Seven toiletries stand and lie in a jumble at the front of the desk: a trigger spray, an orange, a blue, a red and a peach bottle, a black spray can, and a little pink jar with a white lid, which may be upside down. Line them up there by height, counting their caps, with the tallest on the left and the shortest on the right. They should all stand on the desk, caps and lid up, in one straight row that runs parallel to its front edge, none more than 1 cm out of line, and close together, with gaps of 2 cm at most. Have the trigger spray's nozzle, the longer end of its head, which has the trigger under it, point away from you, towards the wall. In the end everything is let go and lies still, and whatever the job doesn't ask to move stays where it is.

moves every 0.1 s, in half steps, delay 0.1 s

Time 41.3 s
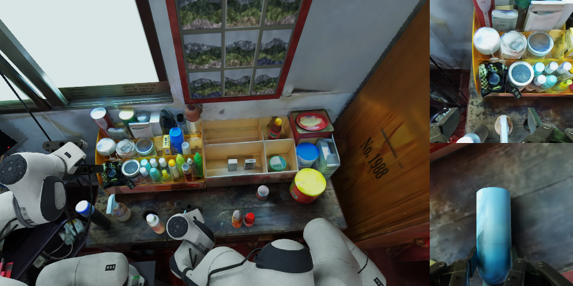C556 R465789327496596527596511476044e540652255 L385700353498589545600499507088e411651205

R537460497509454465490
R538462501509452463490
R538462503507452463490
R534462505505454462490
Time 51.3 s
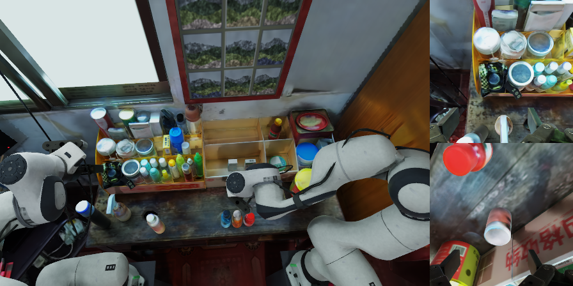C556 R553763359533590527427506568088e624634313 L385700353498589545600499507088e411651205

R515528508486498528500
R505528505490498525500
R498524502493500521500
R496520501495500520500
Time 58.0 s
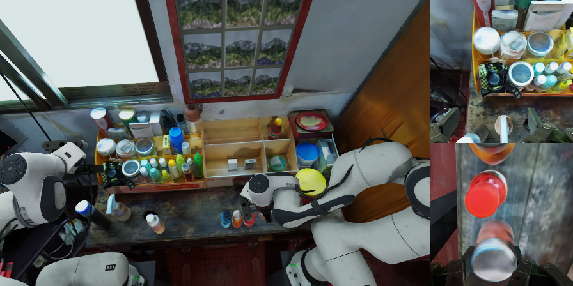C556 R559777336523597504483500599055e634638312 L385700353498589545600499507088e411651205

R491516479501520496490e463490517
R488518482503516496490e459488520
R487518490503510496490
R488516498
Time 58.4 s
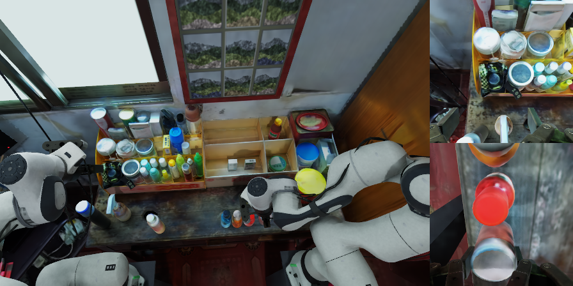C556 R558780332524597501493501600055e632638314 L385700353498589545600499507088e411651205

R489516507
R490516511
R488516514
R489510519
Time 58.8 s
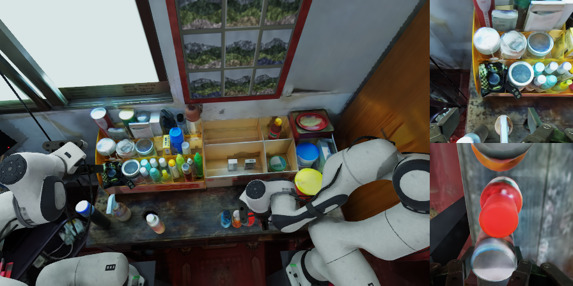C556 R557783330524597500494502600055e628637316 L385700353498589545600499507088e411651205

R491504521505496497490e473494508
R493500521505496497490e483496506
R495500520
R497500518
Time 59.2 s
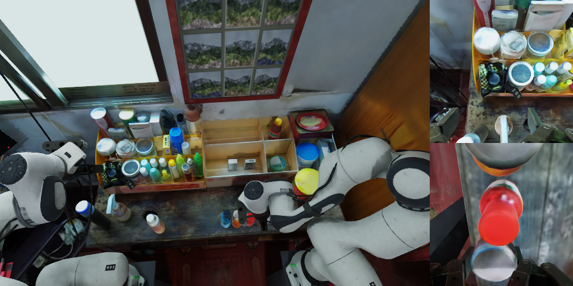C556 R556783330525597500494501600055e625636317 L385700353498589545600499507088e411651205

R497500518
R497498518
R497498518
R497498518
R497498518
R497498518
R498500516
R498500512
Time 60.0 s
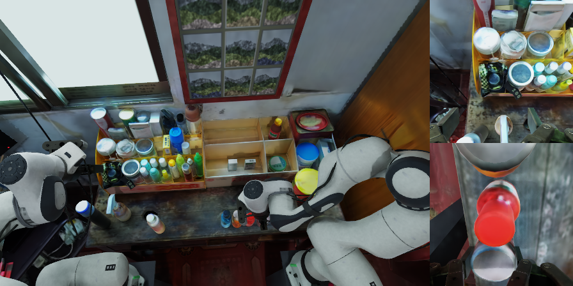C556 R556783331525597500495501600055e625636317 L385700353498589545600499507088e411651205

R501498510
R501498508
R503500507
hold
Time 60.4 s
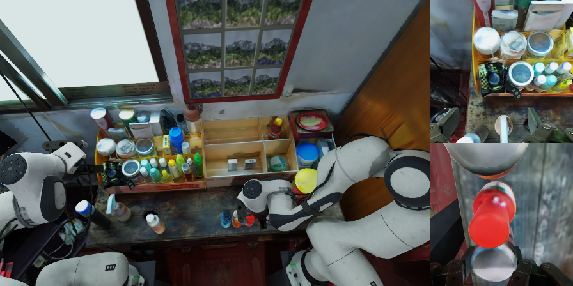C556 R556783333525597502494500600055e624636318 L385700353498589545600499507088e411651205

hold
hold
hold
hold
R500498498500500502528
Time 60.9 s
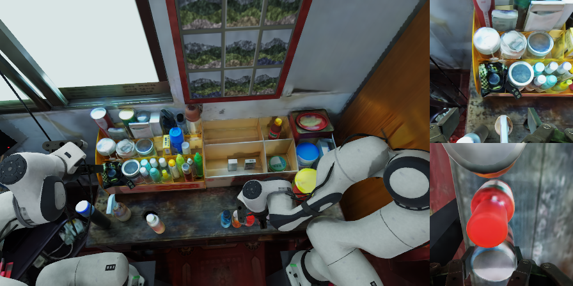C556 R556783333526597502493500600055e624636318 L385700353498589545600499507088e411651205

R500498498500500502528
R500498498500500502528
R500498498500500502522
R494482497500500502508
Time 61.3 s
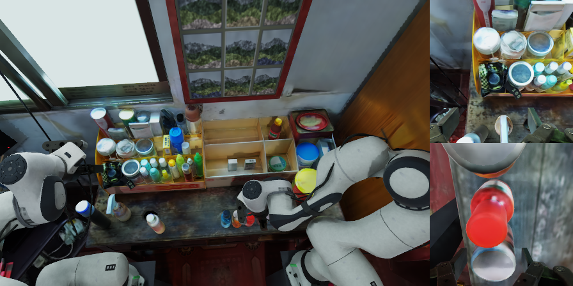C556 R556783333526597503493499600078e624636317 L385700353498589545600499507088e411651205

R490464497
R483440492
R474422484493502503500
R445410478491504505500
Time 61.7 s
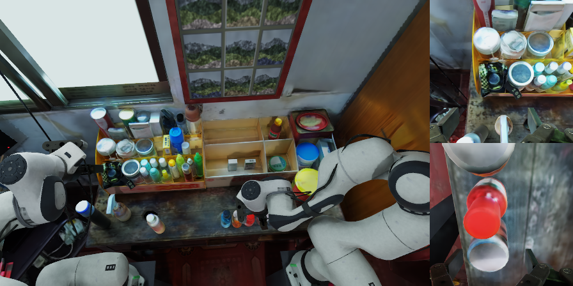C556 R556779335528596507491495600082e625635315 L385700353498589545600499507088e411651205

R417404476489504508500
R400414476489504508492
R396428477489504507492
R398440475489502505492
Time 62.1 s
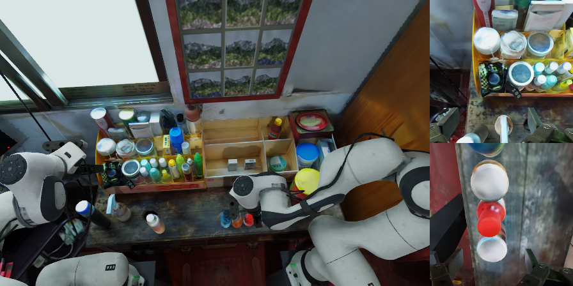C556 R544766334526596506492496600074e627636315 L385700353498589545600499507088e411651205

R426460479492504501500
R428466484494504499500
R427472488494506499500e435490519
R417472490494508497500e415484512
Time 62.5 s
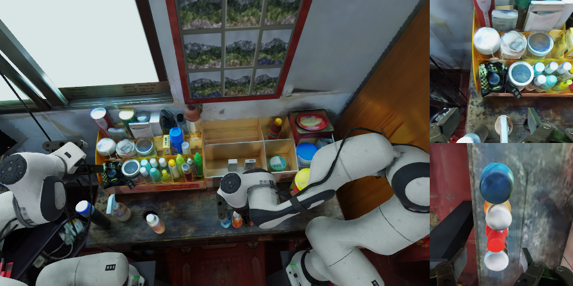C556 R533760331524597505489498599074e622636318 L385700353498589545600499507088e411651205

R434478495497508495500
R430480496499508494500
R424480497499508494500
R414478496499510494500
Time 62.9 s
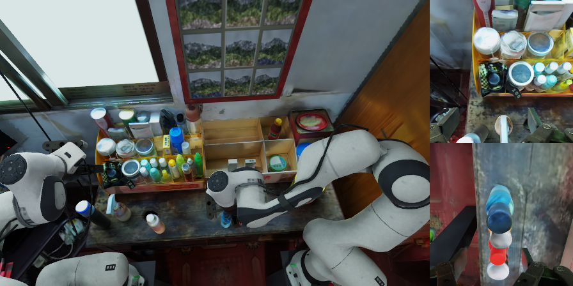C556 R521757330523597503489499599074e611634320 L385700353498589545600499507088e411651205

R431482500499508496500
R427482502501508496500
R423482501501508496500
R413480498499508496500
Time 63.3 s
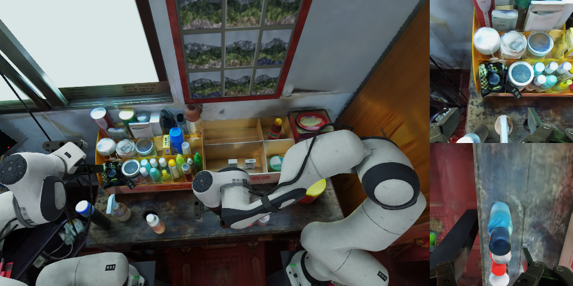C556 R512755329524597503490499600074e601632319 L385700353498589545600499507088e411651205

R431484500498506498500
R427480502
R425478501
R417478500497504495500
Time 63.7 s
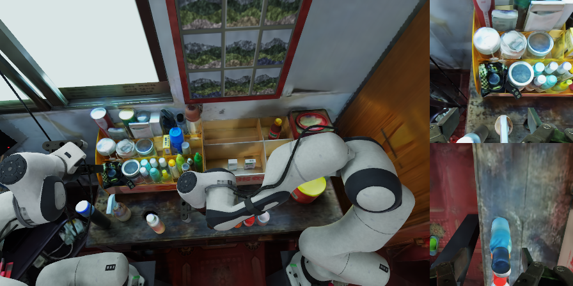C556 R498752328523597504492498600074e589631317 L385700353498589545600499507088e411651205

R439482499497504495500e437506491
R438480495494506497500e444510498
R434482495494510499500
R426480496496514501500
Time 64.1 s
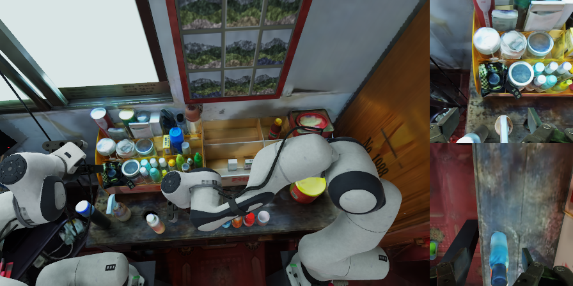C556 R487750328522597505491497600074e582633317 L385700353498589545600499507088e411651205

R449488493494514499500
R443492486492518501500
R438498483490520503500
R426500481489522505500
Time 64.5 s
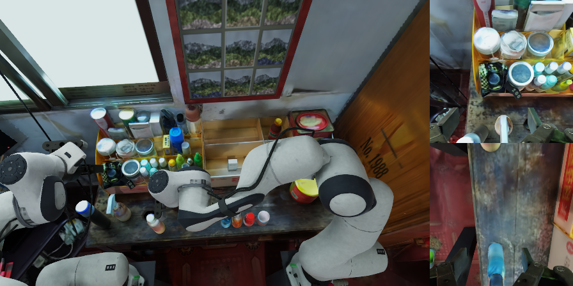C556 R475745328518598508494492600074e575634316 L385700353498589545600499507088e411651205

R446510482486518502500
R440514481486520502500
R433518486486520502500
R421518487487522504500
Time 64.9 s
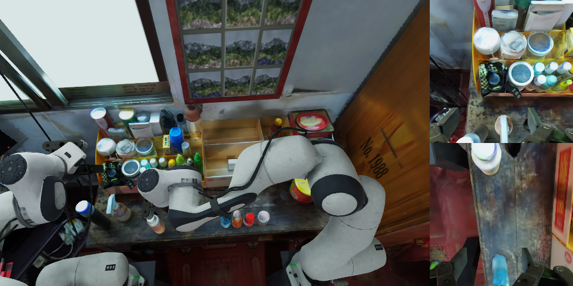C556 R466741327513599507499493600074e571636317 L385700353498589545600499507088e411651205

R441522490488518500500e449544535
R439526491488518500500e445548533
R432528494490520501500
R430528492490520501500
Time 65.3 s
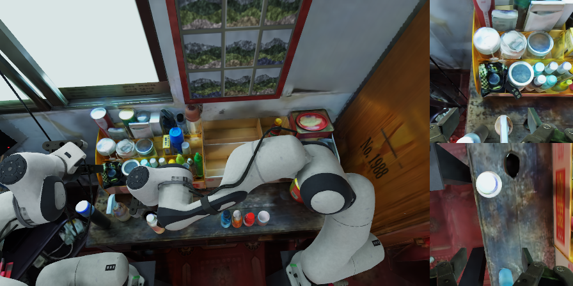C556 R455739325508600505505494600074e566639319 L385700353498589545600499507088e411651205

R424530491490520501500
R426536494490518501500
R438542497490518499500
R448550499490516497500
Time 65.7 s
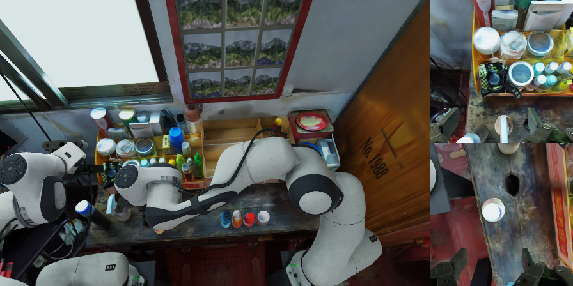C556 R441736324501600504512496599074e559643319 L385700353498589545600499507088e411651205

R460556500491514495500
R467558501491512493500
R474560500491512493500
R484558502493512491500
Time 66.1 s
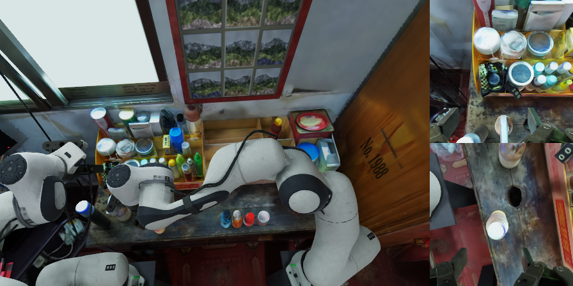C556 R435736323499600503514497599074e555647320 L385700353498589545600499507088e411651205

R493562503493510491500
R500564502493510489500
R504568503493508489500
R506570503493508489500
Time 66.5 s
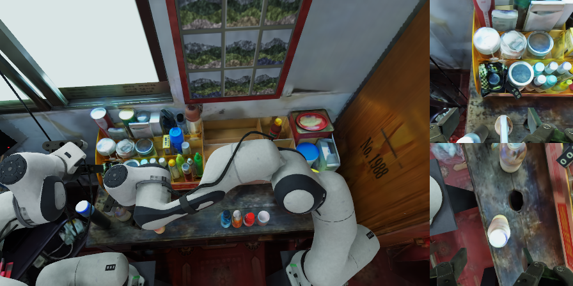C556 R432738323499600502515498599074e553649321 L385700353498589545600499507088e411651205

R506572503493508491500
R506566503495510491500
R504562503495508491500e479528509
R504558501495508491500
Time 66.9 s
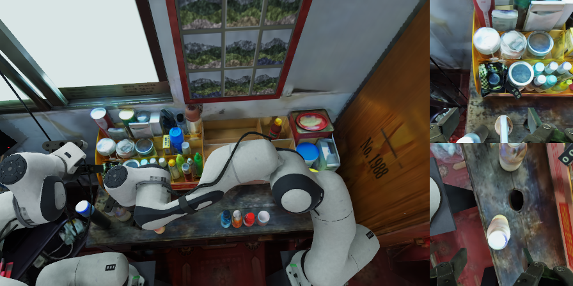C556 R432740323499600502516498599074e552650321 L385700353498589545600499507088e411651205

R504554501495508491500
R506552499493508493500
R508550499493508493500
R506546499493506493500
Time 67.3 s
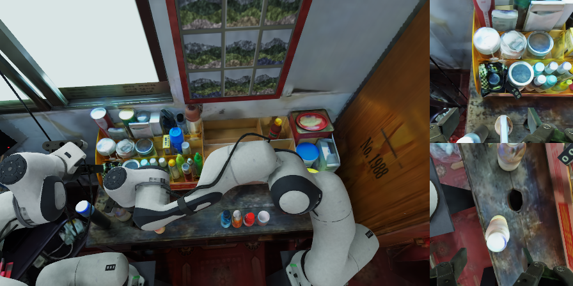C556 R432742324500600503517497599074e551651321 L385700353498589545600499507088e411651205

R505534495493504495500
R501518494494504497500
R499502496
R498492498
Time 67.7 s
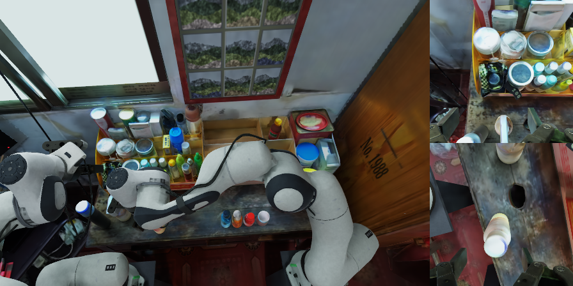C556 R433748324503600500519500598074e549654323 L385700353498589545600499507088e411651205

R502488498
R505490497
R508494497
R508496499
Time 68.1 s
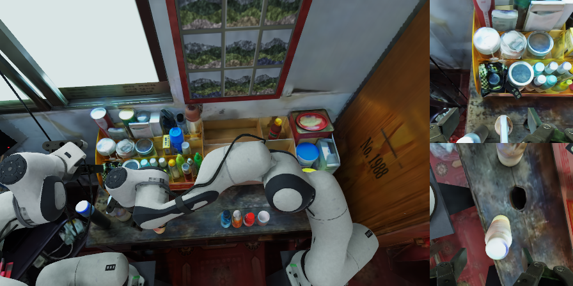C556 R432748324502600499520500598074e549654323 L385700353498589545600499507088e411651205

R508496501
R506496501
R506494501
R506494501
R504496501
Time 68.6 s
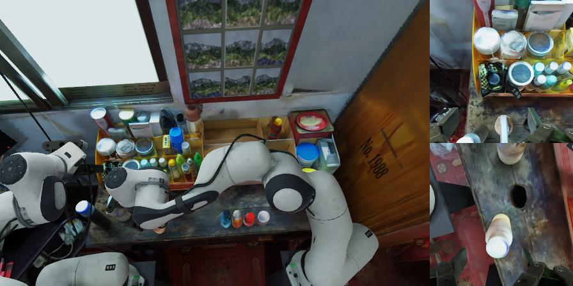C556 R432747323503600499520500598074e549654323 L385700353498589545600499507088e411651205

R504498501
R504500501
R504502501
R504502501
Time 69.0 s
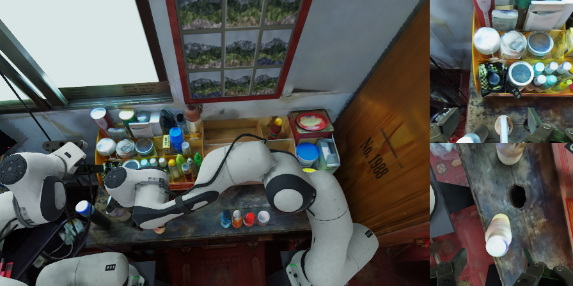C556 R433747324503600499520500598074e549654322 L385700353498589545600499507088e411651205

R504502501
R504520501
R504536501
R502548502
R497556506501500504500
R491556505
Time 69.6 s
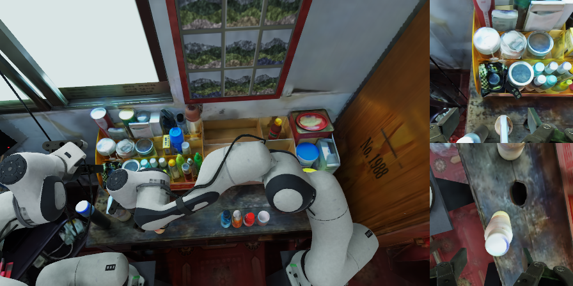C556 R434750323505600499519500598074e549654323 L385700353498589545600499507088e411651205

R489556505
R487542504
R483530506
R481522505
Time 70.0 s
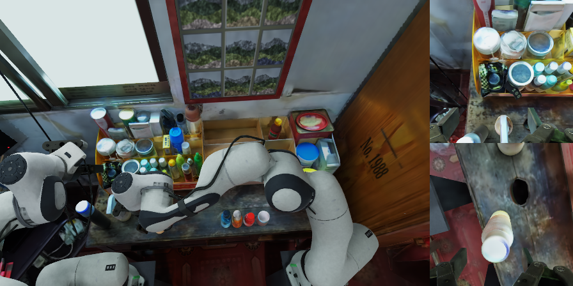C556 R436755323504600499519500598074e549654323 L385700353498589545600499507088e411651205

R479518507
R479518507
R481518507
R483516504501500504460
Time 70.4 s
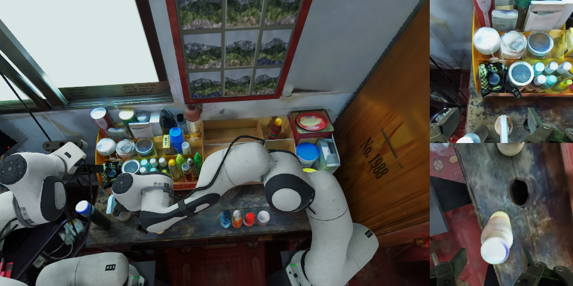C556 R435756323504600500519500598074e549654323 L385700353498589545600499507088e411651205

R486514502500500502460
R490506499500500502460
R492498499498500500460
R494492499500500500460
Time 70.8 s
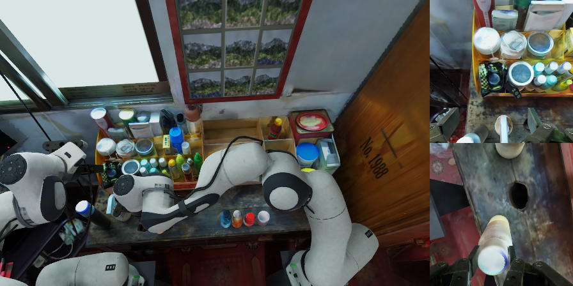C556 R434759324502600500519499598038e548656324 L385700353498589545600499507088e411651205

R496492499500500500465
R498492500500500500465
R500492500500500500465
R502494500
